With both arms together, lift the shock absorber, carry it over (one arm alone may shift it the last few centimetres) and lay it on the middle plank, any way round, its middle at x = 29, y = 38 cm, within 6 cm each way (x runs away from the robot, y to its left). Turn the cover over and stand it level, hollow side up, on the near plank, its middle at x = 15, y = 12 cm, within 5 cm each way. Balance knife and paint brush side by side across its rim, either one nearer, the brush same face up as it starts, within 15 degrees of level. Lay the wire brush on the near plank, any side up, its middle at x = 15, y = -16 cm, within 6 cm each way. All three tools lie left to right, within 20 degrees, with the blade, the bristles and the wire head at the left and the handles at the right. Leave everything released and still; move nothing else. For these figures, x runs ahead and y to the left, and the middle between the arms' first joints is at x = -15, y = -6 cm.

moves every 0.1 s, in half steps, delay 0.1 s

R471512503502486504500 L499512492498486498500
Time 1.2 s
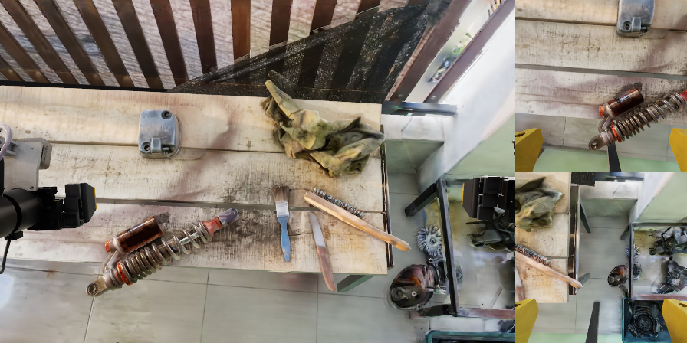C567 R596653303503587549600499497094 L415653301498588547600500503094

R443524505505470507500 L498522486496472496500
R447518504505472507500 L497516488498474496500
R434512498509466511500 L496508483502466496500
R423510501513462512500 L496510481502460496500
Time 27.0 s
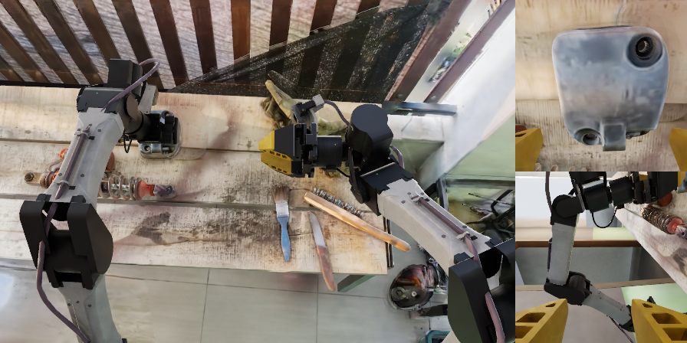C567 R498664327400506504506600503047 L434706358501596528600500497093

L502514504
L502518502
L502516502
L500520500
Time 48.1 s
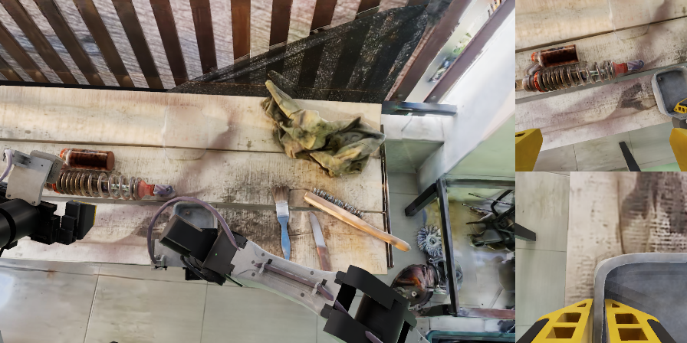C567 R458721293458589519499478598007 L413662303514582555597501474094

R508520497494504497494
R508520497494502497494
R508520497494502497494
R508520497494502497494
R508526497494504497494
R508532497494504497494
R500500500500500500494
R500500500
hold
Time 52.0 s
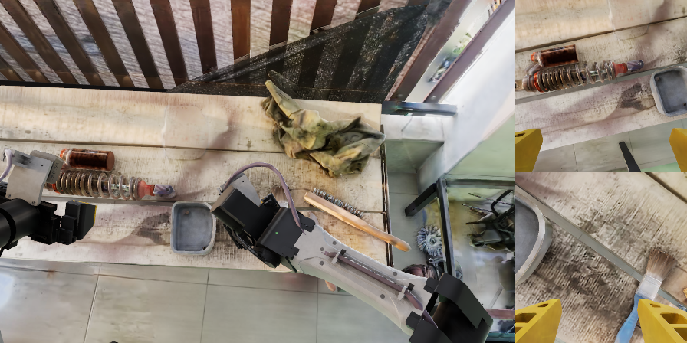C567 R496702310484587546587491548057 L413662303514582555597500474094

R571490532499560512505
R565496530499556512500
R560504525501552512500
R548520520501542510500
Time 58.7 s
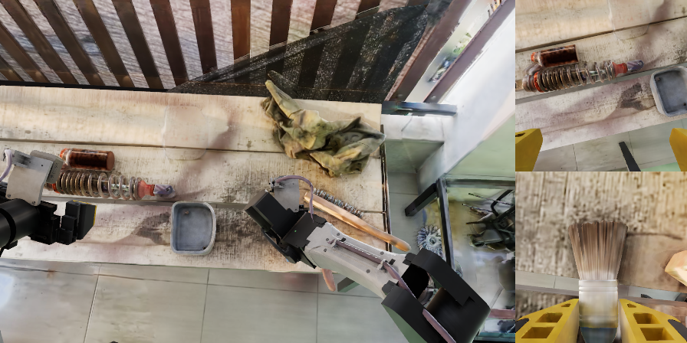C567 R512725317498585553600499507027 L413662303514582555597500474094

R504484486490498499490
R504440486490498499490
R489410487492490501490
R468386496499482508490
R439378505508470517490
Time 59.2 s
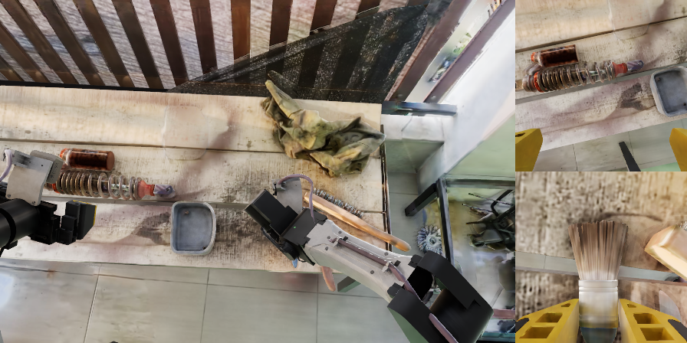C567 R515722313504590544599491509027 L413662303514582555597500474094

R423376505512462519490
R418392497508452517490
R413406486507444513490
R410412479507440513490
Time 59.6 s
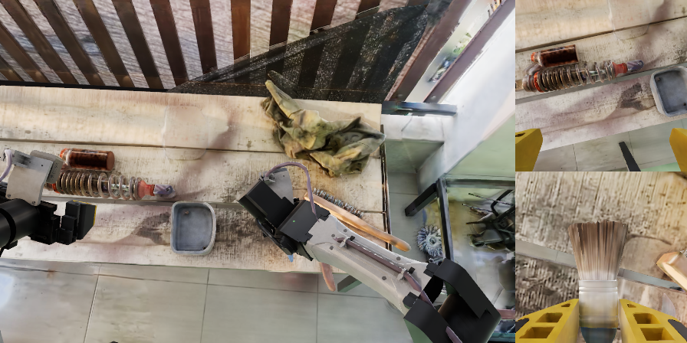C567 R508712314494589545597495524027 L413662303514582555597500474094

R410416479507440511490
R410420477505438511490
R410428477505438511490
R412444476505438509490
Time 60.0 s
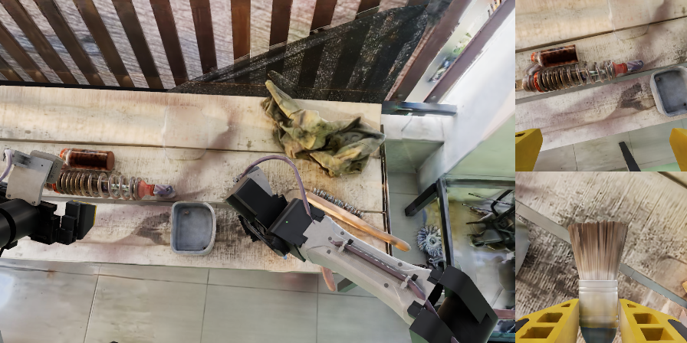C567 R495703311478588541585497552027 L413662303514582555597500474094

R412462474503438506490
R415474470504436504490
R415476470504436504490
R415474470505436507490
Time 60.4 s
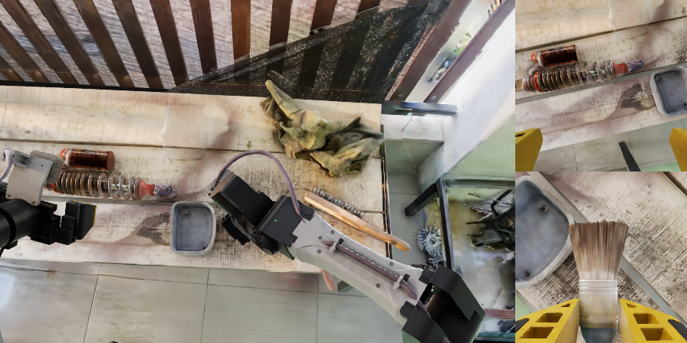C567 R486702309469588535570497571027 L413662303514582555597500474094

R413470470505436507490
R415472468505436507490
R415470468505436509490
R415470466505436509490
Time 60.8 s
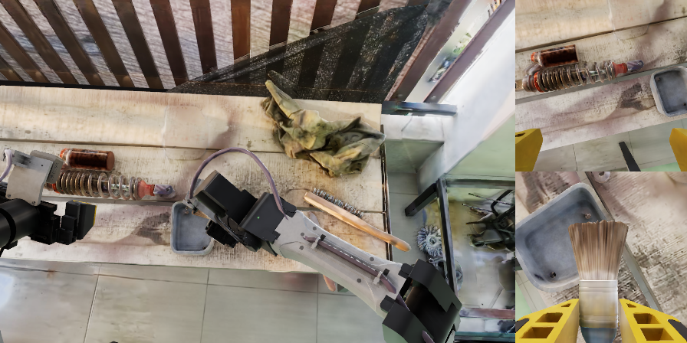C567 R476702307461588526548495588027 L413662303514582555597500474094

R415470466505436509490
R417474466505436511490
R419478466505438511490
R429486468505446511490
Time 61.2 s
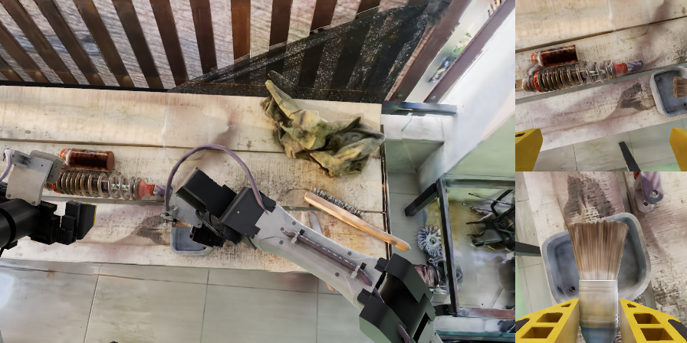C567 R466703304456589515522495597027 L413662303514582555597500474094

R439492469505454511490
R455488473503466510490
R466490478501476510490
R472488483501484510490
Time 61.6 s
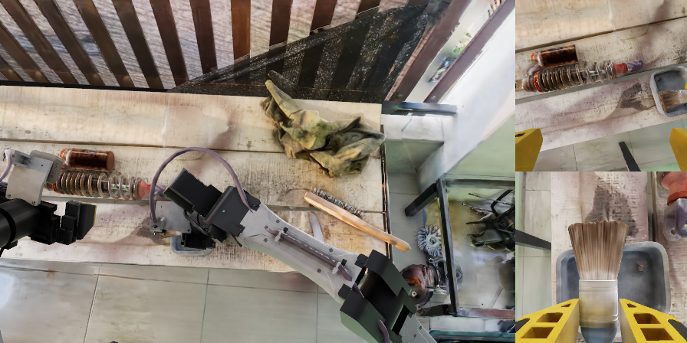C567 R460706302454588508504493600027 L413662303514582555597500474094

R474490485501488510490
R478496483499490510490
R482504482497490508490
R486512478496490504490
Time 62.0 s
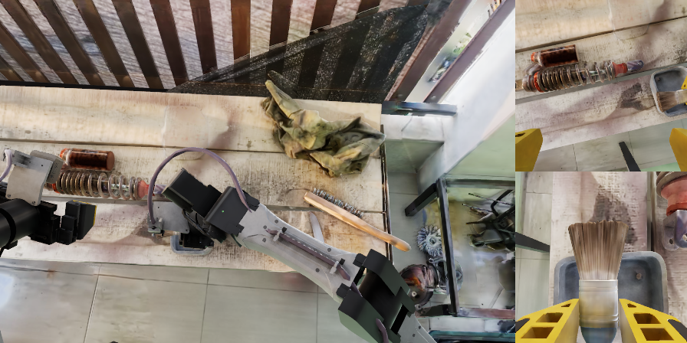C567 R458707303451587508502492600027 L413662303514582555597500474094

R486508478496490504490
R484502480497490506490
R486500480495492506490
R486498480496492504490
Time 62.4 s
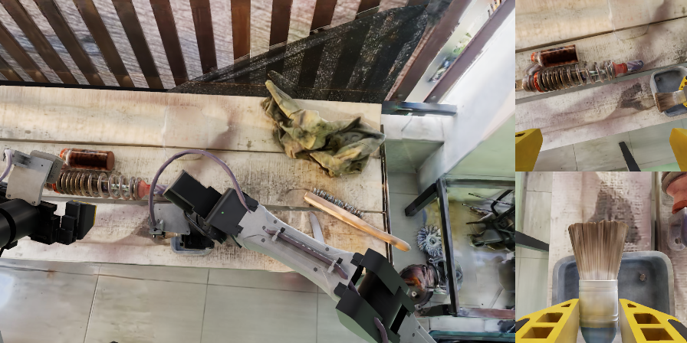C567 R458708302451587508501492600027 L413662303514582555597500474094

R486496480496492504490
R486494480495492506490
R486492480497492506490
R486490480497492506490
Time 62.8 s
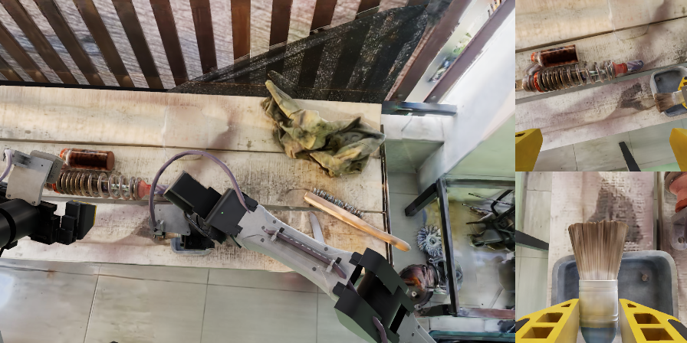C567 R458709302452587507501492600027 L413662303514582555597500474094

R486490480497492506490
R486488480497492506490
R486488482497492506490
R486488482497492506490
R486488480497492506490
R486488480497492506490
R486488482497492506490
R486488480497492506490
R486488480497492506490
R486488482497492506490
R486488482497492506490
R486488482497492506490
R486488482497494506490
R486488480497494506490
R488488482497494506490
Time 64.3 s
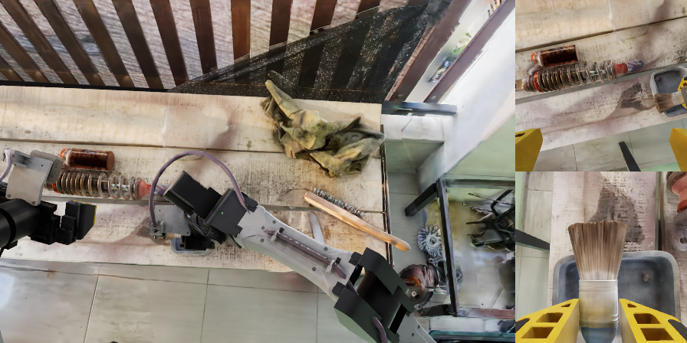C567 R458709302452587507500492600027 L413662303514582555597500474094

R488488484497494506490
R489488487498494504490
R489488489498496504490
R489488489500496504490
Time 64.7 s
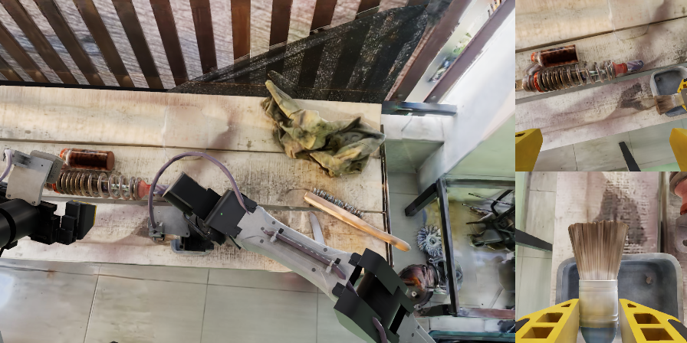C567 R458709301451587506499493600027 L413662303514582555597500474094

R489494491500496504490
R489500493500496504490
R489502493498496504490
R491510493498496504490
R493516493498496504490
R495516491
